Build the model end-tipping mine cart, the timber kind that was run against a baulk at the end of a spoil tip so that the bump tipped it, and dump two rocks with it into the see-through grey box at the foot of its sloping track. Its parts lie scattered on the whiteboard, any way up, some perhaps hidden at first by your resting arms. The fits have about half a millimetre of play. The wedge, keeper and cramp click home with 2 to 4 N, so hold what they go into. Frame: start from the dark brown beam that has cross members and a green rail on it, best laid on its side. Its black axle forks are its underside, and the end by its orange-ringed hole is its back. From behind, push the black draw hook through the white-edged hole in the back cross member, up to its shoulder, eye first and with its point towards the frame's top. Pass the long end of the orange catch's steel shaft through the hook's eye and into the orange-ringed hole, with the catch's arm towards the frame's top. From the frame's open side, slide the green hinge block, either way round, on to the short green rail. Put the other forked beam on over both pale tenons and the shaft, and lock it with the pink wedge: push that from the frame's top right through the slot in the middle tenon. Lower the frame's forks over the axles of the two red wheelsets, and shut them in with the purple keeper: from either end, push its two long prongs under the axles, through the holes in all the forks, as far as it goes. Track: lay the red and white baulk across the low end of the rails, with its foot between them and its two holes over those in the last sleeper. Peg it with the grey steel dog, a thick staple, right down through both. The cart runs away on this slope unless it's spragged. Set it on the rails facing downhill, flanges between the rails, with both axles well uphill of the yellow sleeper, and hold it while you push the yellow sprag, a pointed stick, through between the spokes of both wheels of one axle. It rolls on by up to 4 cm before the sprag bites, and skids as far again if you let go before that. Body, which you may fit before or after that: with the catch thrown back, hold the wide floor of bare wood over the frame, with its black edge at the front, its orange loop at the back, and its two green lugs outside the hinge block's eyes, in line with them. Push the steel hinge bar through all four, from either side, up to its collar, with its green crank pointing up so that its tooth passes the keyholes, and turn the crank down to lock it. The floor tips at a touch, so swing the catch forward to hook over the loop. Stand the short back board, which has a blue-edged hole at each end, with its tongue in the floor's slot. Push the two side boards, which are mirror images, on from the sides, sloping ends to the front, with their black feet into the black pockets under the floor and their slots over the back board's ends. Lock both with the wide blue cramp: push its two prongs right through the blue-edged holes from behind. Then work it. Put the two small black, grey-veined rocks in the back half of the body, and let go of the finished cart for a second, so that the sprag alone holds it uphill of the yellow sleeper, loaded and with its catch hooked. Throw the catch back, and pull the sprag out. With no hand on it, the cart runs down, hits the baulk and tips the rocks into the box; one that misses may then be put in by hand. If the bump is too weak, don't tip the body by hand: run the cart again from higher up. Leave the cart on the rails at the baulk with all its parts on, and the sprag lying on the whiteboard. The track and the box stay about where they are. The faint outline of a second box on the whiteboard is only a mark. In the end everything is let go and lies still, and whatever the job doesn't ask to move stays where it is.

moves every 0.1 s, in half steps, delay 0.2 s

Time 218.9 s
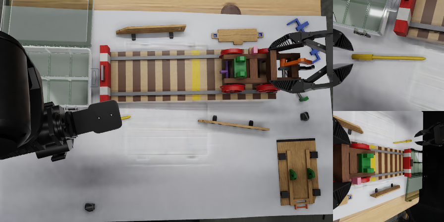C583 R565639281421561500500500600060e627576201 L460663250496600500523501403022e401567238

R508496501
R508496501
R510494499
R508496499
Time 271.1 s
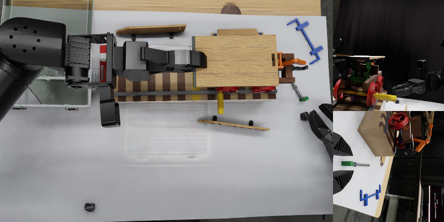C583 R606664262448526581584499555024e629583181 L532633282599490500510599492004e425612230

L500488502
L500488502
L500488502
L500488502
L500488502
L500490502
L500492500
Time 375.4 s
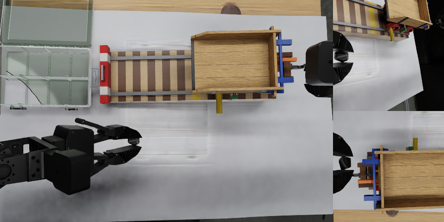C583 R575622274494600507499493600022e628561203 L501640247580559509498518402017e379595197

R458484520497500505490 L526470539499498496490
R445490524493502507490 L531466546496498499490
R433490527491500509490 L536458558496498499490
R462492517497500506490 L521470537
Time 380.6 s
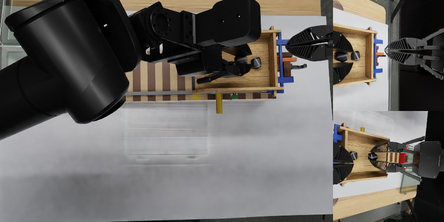C583 R567618285425566503498492600000e629567199 L549627281579561501500501400017e432602239

R522512499494500513500 L510518501
R514512498495500509500 L504512501
R507512495495500509500 L502508502e492492503
R507514495495500509500 L500508502e491490505
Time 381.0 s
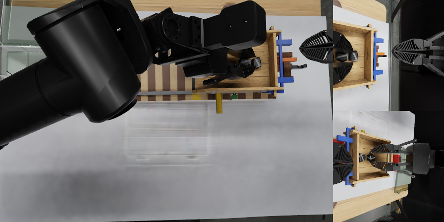C583 R572620285418558501499496600000e628570200 L552630281579561501500501400017e434603239

R507516495495500509500 L497506505
R508514497495500509500 L497506505
R507514495495500509500 L498506502
R504510497497500505500 L499506504
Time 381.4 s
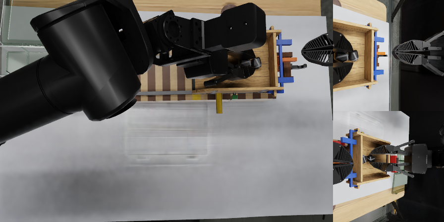C583 R574622284415552500499499600000e628571201 L552631281579561500500500400017e433602239

R500506498 L499504504
L498504502
hold
hold
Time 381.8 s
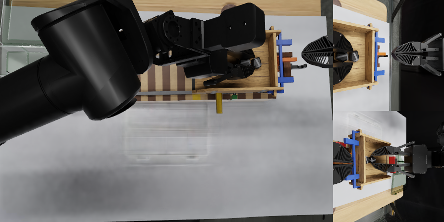C583 R574624284414551500500500600000e627572201 L552632281579561501500500400017e433602239

L498502502502498500514
L498502502502498500511
L500500500500500500509
hold
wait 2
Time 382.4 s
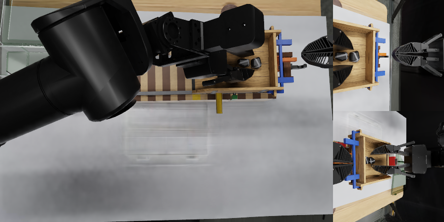C583 R574624284414551499499500600000e627572201 L552632282579561501501501400027e433602239

hold
L490492499
L480484499
L474478502
L474476502
L466468490502512498500
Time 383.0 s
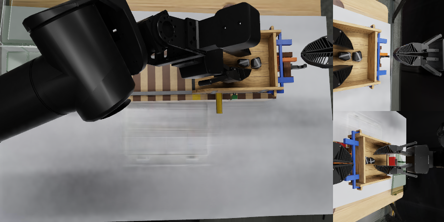C583 R574624284414551499499500600000e627573201 L549630281579561501501501400027e430601239

L459458481502522498500
L459464477506530497500
L464476473507536495500
L466490472507538495500
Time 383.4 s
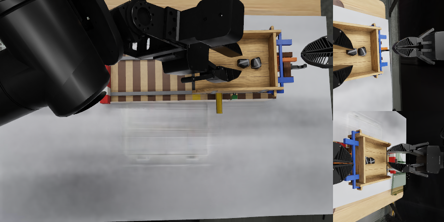C583 R574624284414551499499500600000e627573201 L542623278580560490486502401027e424597240

L468494476509536495500
L472498476511534494500
L472500476513534492500
L474502475515532492500
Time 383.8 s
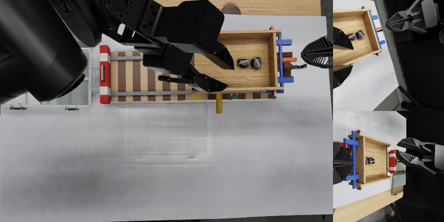C583 R574624284414551499499500600000e627573201 L536620271577557472460510409027e419594240

L477506477517530492500
L480510474521530491500
L481512476523528491500
L483512478525526491500
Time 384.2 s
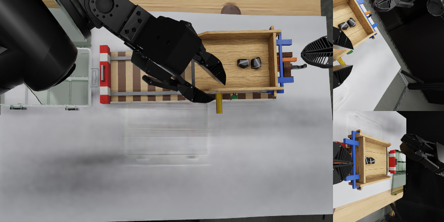C583 R574624284414551499499500600000e627573201 L531620266573557462441525424027e417594239

L485514480525524492500
L489518479527520494500
L493518481531520494500
L497518480534518495500
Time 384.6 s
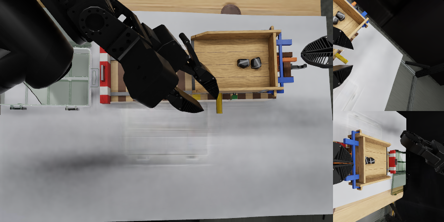C583 R574624284414551499499500600000e627573201 L528623262569561461430542442027e416595238

L500520484536514497500
L502520486536512499500
L504520485536512499500
L509522489537510503500
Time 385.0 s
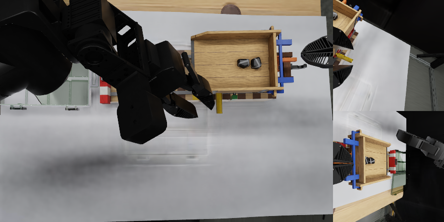C583 R574624284414551499499500600000e627573201 L528627259567569471426556463027e414595237

L509526491537506505500
L515526492537506507500e499508496
L517530492536504509500
L525536492534502510500
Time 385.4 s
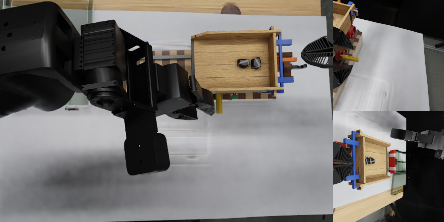C583 R574624284414551499499500600000e627573201 L530633259563577488422561483027e413595237

L527538492527502508500
L523530491519502505500
L519524493511502505500
L518520496506502501500
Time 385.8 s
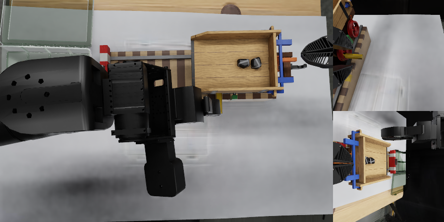C583 R574624284414551499499500600000e627573201 L534640259557582505418557496027e416597237

L514518500504500501500
L508518501
L508514499502500502500
L508514499
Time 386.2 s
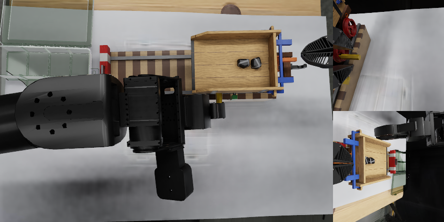C583 R574624284414551499499500600000e627573201 L537643259556583508417556499027e419598237

L510514499502500500500
L508514501
L506508499
L504504497
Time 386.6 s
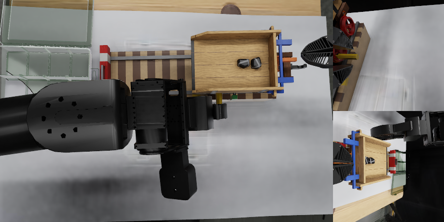C583 R574624284414551499499500600000e627573201 L538646260555583509417556499027e420599237

L502502498
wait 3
R490506499
R480512501
R474518500
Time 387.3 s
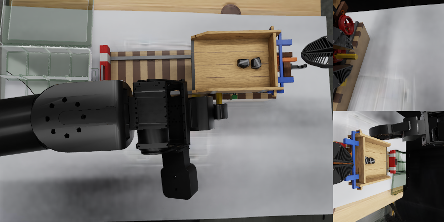C583 R574624284414551499499500600000e627573201 L539646260556583509417556499027e421599237

R473520498
R491520495
R508518497
R520516499
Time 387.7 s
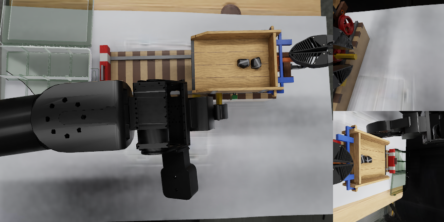C583 R569626284414550499499500600000e627574202 L539646259556583509417556499027e421600237

R524512499
R524512499
R520512499
R516512500
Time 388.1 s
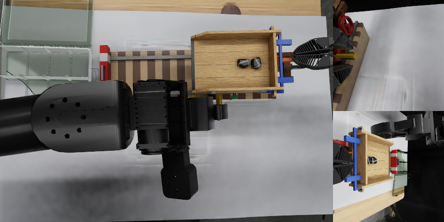C583 R573628284414551499499500600000e626575203 L539646259556583509417556499027e421600237

R514512500
R514512498
R514514498
R510512499
